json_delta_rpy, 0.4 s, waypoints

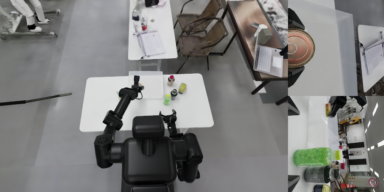R 416 -181 89, 98 16 -11, 15 -99 -9, 107. L 663 58 81, 68 -11 -72, -15 -99 0, 75. Camera -127 14 1394, 46 0 -89, -4 -100 -1

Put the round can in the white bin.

{"left": {"position": {"x": 8.9, "y": -1.0, "z": -10.2}, "rotation": {"roll": -0.1, "pitch": -0.8, "yaw": 0.1}, "grip": 0.31}}
